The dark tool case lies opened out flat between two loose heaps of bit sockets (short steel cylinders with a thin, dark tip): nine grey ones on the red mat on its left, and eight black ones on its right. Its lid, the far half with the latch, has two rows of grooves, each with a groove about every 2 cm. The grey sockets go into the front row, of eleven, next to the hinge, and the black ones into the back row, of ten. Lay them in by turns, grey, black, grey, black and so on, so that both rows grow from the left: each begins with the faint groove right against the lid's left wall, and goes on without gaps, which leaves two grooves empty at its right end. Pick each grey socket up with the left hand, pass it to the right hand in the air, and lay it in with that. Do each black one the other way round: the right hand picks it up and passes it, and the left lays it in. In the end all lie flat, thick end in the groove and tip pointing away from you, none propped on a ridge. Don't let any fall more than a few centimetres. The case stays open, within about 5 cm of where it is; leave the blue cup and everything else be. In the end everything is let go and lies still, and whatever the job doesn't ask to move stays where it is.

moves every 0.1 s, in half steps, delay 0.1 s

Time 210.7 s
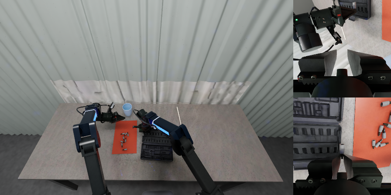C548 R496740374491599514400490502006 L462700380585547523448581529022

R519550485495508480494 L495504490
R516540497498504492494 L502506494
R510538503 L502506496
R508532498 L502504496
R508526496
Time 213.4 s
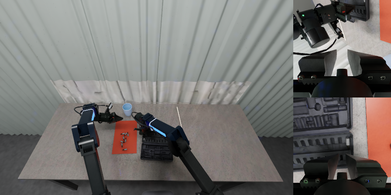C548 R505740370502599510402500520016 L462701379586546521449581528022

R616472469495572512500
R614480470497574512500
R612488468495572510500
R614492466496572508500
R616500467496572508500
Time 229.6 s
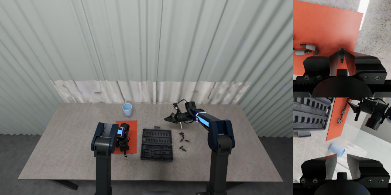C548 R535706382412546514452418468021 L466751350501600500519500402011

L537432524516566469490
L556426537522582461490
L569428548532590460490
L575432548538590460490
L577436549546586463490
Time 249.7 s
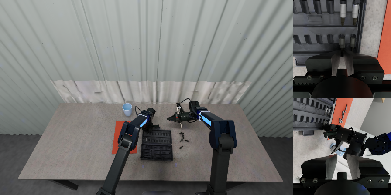C548 R540705382412546513453418468021 L504752386501599512400500507007

L498498500500498500511
L500498500500500500507
hold
L500478500
L500456500
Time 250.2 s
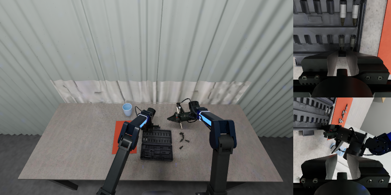C548 R540705382412546513453418468021 L504752385500599511400500506016

L492446498500526502500
L486444497502550506500
L467456482499580510500
L450466469497598512500
L440474470497606512500
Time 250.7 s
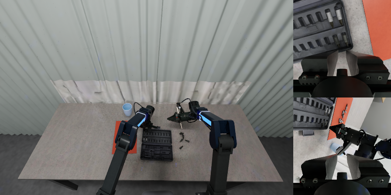C548 R540705382412546513453418468021 L499743382500600510408496540016

L441478473499610510500
L444486471498612508500
L446488469498612506500
L446492469498612504500
L448494469498612504500
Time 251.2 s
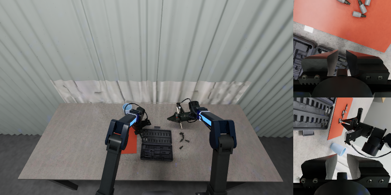C548 R540705382412546513453418468021 L483740375498600506469494595016

L448498469496612504500
L448500467496612504500
L448504467496612502500
L448506467496612500500
L448512467494612500500
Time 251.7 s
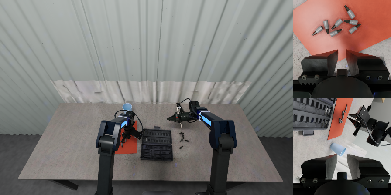C548 R540705382412546513453418468021 L468741368497600503551498586016

L450516467494612500500
L458520470496604498500
L466524472496594498500
L479524483498558496500
L491522489500528496500
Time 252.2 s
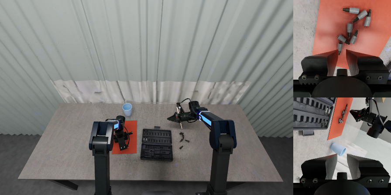C548 R540705382412546513453418468021 L456746361498600501596502528016

L500514494498510496500
L504506492
L506500494
L504500492
L504500492
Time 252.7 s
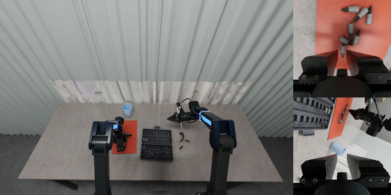C548 R540705382412546513453418468021 L455748361498600501598501521016

L504500492
L504500492
L502500494
hold
hold
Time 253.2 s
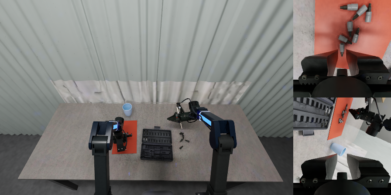C548 R540705382412546513453418468021 L456749360500600500598500520016

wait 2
L500520500
L500544500
L500546500
L500534502
L500514508
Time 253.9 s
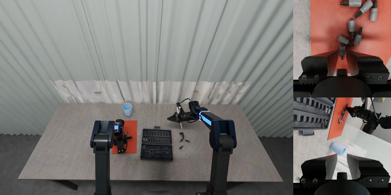C548 R540705382412546513453418468021 L456755359500600499598500520016

L500508504
L500502504
L500500504
L500500502502500500484
L500500502502500500484
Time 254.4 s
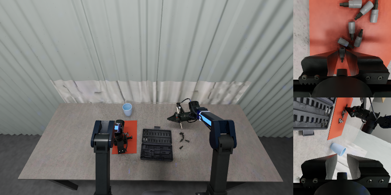C548 R540705382412546513453418468021 L456756360500600500598500520014

L500500502502500500490
L500500504500500500490
L500500502500500500490
hold
hold
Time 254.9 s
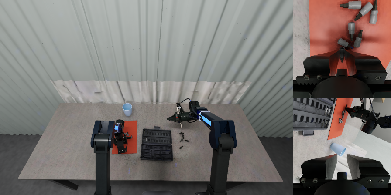C548 R540705382412546513453418468021 L456756360500600500598500520012

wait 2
L500478502
L500456500
L508440504503474490490
L518436509503448478490
L539434514500416466490
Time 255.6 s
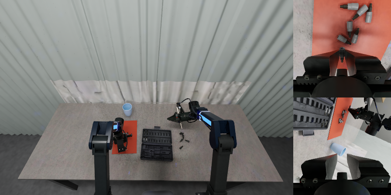C548 R540705382412546513453418468021 L457749360504600501596496528011

L557430521494400458490
L571432528487392451490
L578436529481390449490
L583440527471392446490
L586442531467396444490
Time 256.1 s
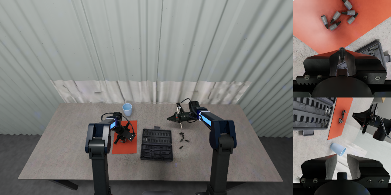C548 R540705382412546513453418468021 L469735365533594507544478587011

L588442533459398444490
L588442535455402441490
R480504501 L590444537449406439490
R460506504 L590446539443410439490
R436510506 L592446541438418436490
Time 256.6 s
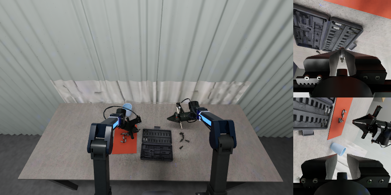C548 R538705382412545513453418468021 L488724371561578513466511593011

R423512508 L592452541432422434490
R429514510 L584456539431432438490
R435512512 L578458537435442442490
R453510511 L563468528448458455490
R463508510 L549476523462470464490
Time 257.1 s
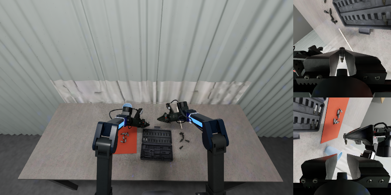C548 R522707383412545512453418468021 L508716377582554519443570543011

R481502509 L525484515479484479490
R494502508 L511488511493494490490
R500502506 L504490508
R502502506 L502492508
R500502506 L502492508
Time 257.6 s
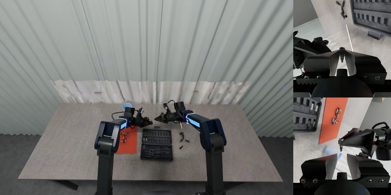C548 R518708383412545512453418468021 L513715379586548519448582526011

R500502506 L504492508
L502492506
L500496504
hold
hold
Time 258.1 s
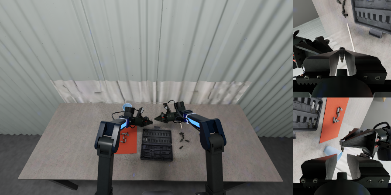C548 R518708384412546513452418468021 L513714379586547520449582527011

hold
hold
R480512503498502500500
R458522504494502500500
R460520504
R474512503
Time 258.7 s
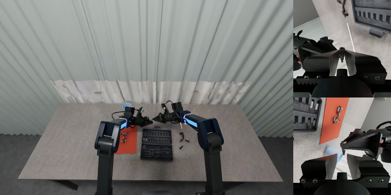C548 R514711384412547513452418470021 L513714380586547520449582528012

R496502506
hold
R502500500500500500478
R502500500500500500478
R504500500500500500492
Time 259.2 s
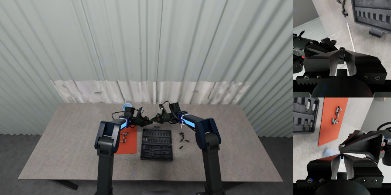C548 R511712384412546512452418470007 L513714380586547520449582528011

R504500500500500498494
R504500500500500498494
R504500500500500498494
hold
hold
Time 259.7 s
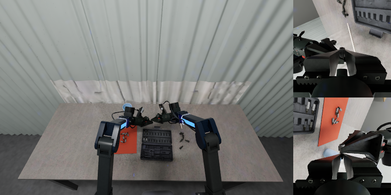C548 R511712384412547512452418470006 L513714380586547520449582528011

L500500500502500500514
L500500500502500500512
L498498500502500502509
R494496498 L496500498
R499522490495504482494 L460488494
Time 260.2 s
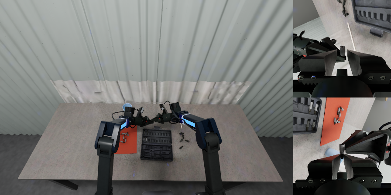C548 R513712385413548513450418471006 L513714380586546520450582528022

R503548482488508459494 L424474494
R498576468482516433494 L380464493
R489590455479522417494 L362462492
R485598451479528409494 L368464488
R489602453481532409494 L381468487
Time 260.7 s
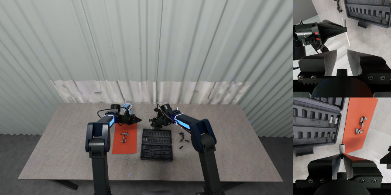C548 R510725379444582514417446484006 L489707380585547523448581528022

R498600462485534415494 L415482485
R508594470491534419494 L437490484496504498500
R515572483495524448494 L473494488
R519554487497514476494 L496496492
R516540499498510492494 L506498494
